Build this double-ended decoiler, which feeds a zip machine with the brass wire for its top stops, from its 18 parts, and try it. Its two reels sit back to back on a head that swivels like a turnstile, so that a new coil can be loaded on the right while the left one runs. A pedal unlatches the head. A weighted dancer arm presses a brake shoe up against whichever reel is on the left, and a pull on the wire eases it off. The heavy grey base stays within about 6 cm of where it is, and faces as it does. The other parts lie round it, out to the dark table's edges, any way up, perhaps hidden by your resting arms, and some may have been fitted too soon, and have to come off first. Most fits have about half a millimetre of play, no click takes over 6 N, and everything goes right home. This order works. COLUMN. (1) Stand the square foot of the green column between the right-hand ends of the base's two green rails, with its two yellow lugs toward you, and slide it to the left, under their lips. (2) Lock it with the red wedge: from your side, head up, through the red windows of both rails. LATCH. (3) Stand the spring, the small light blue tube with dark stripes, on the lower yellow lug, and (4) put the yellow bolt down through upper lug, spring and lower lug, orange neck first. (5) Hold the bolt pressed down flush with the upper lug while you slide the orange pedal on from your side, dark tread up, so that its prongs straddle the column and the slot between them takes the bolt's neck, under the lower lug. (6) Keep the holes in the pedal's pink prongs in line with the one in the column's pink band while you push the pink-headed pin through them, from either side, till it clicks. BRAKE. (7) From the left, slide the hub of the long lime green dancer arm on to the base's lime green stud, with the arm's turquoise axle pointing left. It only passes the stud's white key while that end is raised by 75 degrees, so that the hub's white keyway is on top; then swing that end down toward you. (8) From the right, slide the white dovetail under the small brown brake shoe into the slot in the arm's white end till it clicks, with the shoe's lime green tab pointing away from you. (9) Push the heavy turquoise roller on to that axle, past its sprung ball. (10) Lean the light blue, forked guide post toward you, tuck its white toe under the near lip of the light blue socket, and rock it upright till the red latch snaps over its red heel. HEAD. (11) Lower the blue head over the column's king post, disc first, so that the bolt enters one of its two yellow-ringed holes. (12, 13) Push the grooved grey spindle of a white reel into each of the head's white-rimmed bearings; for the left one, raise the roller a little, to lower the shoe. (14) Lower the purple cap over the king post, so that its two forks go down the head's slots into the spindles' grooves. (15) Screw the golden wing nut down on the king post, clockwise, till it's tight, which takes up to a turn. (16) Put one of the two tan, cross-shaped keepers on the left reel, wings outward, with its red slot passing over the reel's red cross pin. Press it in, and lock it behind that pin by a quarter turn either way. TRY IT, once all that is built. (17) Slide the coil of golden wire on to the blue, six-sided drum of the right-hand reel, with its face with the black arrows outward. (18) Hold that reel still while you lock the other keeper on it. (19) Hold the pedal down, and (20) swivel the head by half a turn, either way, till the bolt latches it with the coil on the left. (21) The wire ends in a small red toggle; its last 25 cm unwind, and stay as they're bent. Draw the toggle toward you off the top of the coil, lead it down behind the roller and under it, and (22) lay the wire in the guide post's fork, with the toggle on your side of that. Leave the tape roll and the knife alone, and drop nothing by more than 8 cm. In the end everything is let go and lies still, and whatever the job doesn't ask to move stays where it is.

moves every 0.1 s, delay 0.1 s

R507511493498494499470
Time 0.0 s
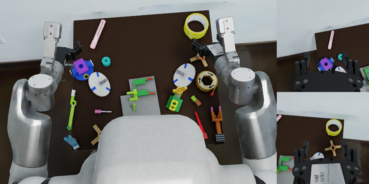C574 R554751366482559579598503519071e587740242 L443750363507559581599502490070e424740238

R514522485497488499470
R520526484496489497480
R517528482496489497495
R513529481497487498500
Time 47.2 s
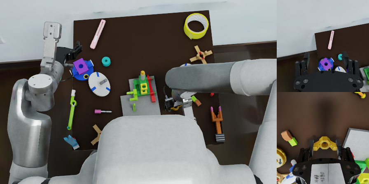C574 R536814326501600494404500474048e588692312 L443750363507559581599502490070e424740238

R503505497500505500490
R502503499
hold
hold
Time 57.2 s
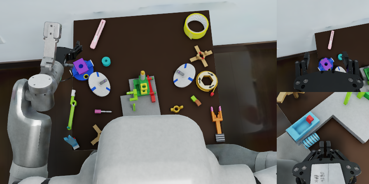C574 R510821299435561545557502582006e609724261 L443750363507559581599502490070e424740238

hold
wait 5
R504495496500497496540
R507489493499495492540
R502488495498494489535
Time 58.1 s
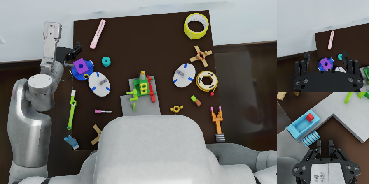C574 R511820298436564543555499583026e610723262 L443750363507559581599502490070e424740238

R496491498498492486516
R493491499497491486506
R492491500497491487500
R491492500497490487500
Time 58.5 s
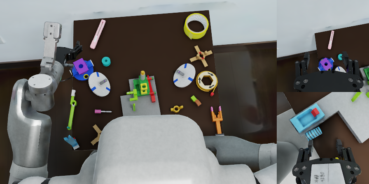C574 R511818297448579533544491589051e610721267 L443750363507559581599502490070e424740238

R491492499496489487500
R491491499496489488500
R491491500496489488500
R492492499495489488500
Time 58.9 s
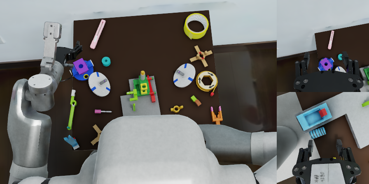C574 R510816296462590521527489596051e606722274 L443750363507559581599502490070e424740238

R491492500495489489500
R492493500494488489500
R493494500494488489500e474492539
R493494502494488490500e472487542
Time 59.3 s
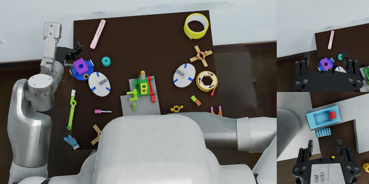C574 R507814294478597506508496600051e596721287 L443750363507559581599502490070e424740238

R494494503494487489500
R497496504497492494500
R497498504
hold
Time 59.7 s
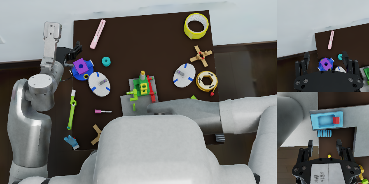C574 R506812295487599499496501600051e587718297 L443750363507559581599502490070e424740238

hold
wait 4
R499509499
R498516499500501499500
R498515497
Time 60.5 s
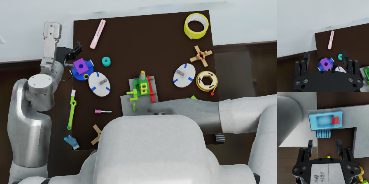C574 R506815295487599499496500600051e586718298 L443750363507559581599502490070e424740238

R497512497e492499505
R498511498e493497507
R500509501
R499508500
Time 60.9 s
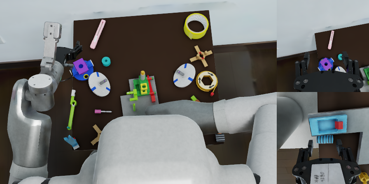C574 R505819294487599499496501600051e584719298 L443750363507559581599502490070e424740238

R499507499
R499507498
R499508497e493496507
R498506497e493495508
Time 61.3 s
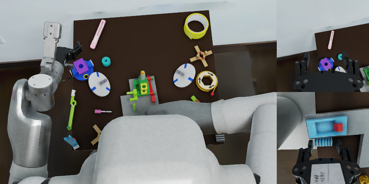C574 R505822294487599499497501600051e582719299 L443750363507559581599502490070e424740238

R500502502501500500471
R499500501501500500471
R500500499500500500480
R499500498500500500493
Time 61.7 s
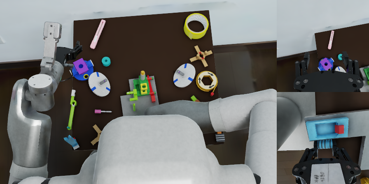C574 R505823295487599500497500600027e581718300 L443750363507559581599502490070e424740238

R499500498
R499500498
hold
hold
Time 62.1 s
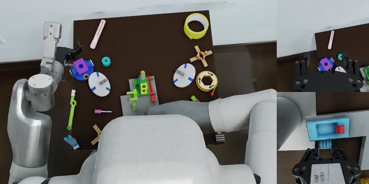C574 R504823295487599500497500600025e581718301 L443750363507559581599502490070e424740238

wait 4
R503497502500497500500
R506494504500495500500
R508495509500489500500
R508498511500483500500
R508498514502481500500e486470525
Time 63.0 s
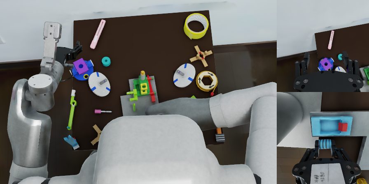C574 R506822295487599495481502598025e579712305 L443750363507559581599502490070e424740238

R509499515502482499500
R510499515502482499500
R509500514502482499500
R510500513501482499500
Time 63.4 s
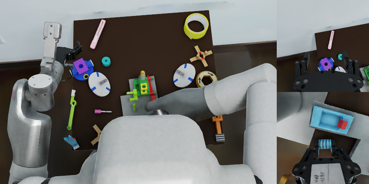C574 R508821298488599493459501591025e575703312 L443750363507559581599502490070e424740238

R509501513501482499500
R510501514501482499500e498492504
R510501512501483499500e502496501
R506501509501491500500
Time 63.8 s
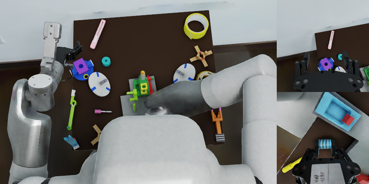C574 R511822303491599491434501575025e571698315 L443750363507559581599502490070e424740238

R505500507501492500500
R506500508500489500500
R507501510500488499500e505501499
R506501509501493499500e509507496
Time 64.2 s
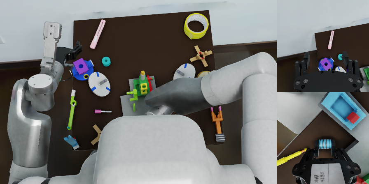C574 R513822304492599489424501565025e571697315 L443750363507559581599502490070e424740238

R502503502
R501505500500499500500
R501504501
R501502500e504505497
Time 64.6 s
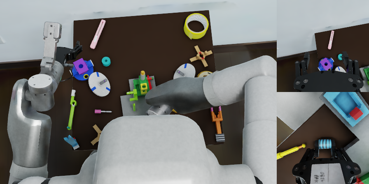C574 R513823306492599490422500562025e573699314 L443750363507559581599502490070e424740238

R502501501e505504497
hold
hold
hold
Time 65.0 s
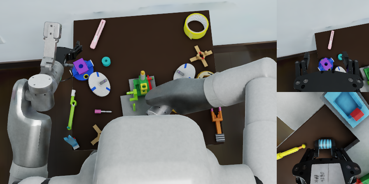C574 R514823306492599490422501562025e574700314 L443750363507559581599502490070e424740238

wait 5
R500500500500499500507
R500500500500499500507
hold
hold
hold
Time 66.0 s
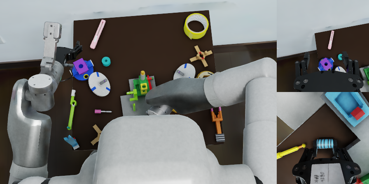C574 R514823306492599489421501562032e574700314 L443750363507559581599502490070e424740238

hold
hold
R500500500500500500506
R500500500500500500506
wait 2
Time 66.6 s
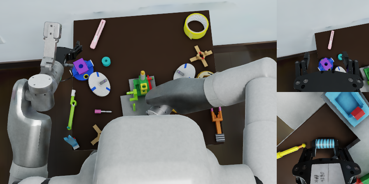C574 R514823306493599490421501562037e574700314 L443750363507559581599502490070e424740238

hold
hold
R500500500500500500511
R500500500500500500511
R500500500500500500507
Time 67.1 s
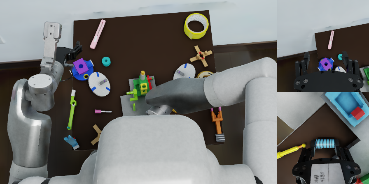C574 R514823306493599490421501562044e574700314 L443750363507559581599502490070e424740238

hold
hold
hold
hold
R500486500500501500477
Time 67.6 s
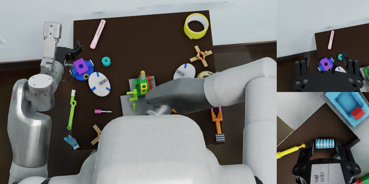C574 R514823306493599490421501562048e574699314 L443750363507559581599502490070e424740238

R500473500500503500477
R498478502500510499485
R497490502500516498495
R497497499500519498500e511513492
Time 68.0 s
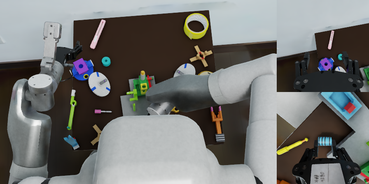C574 R514816307494599491430502572028e577697314 L443750363507559581599502490070e424740238

R497499497499519498500e511515490
R497499495499519499500
R497498498500519499500
R498498497499519498500
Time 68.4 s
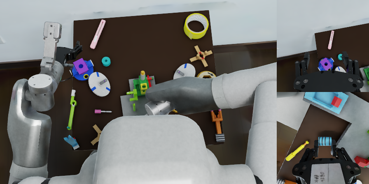C574 R514815307495600493450504587027e580702311 L443750363507559581599502490070e424740238

R497498497499519498500
R497498497500519499500
R498499497500519499500
R498499496499519499500
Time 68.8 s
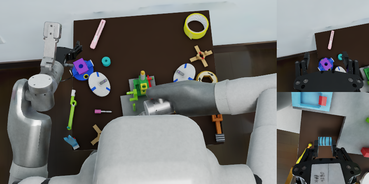C574 R514815307496600495476504597027e583708307 L443750363507559581599502490070e424740238

R497499496499519499500e504516487
R497499497499519499500e504517485
R498498499500518499500
R499499497500519499500
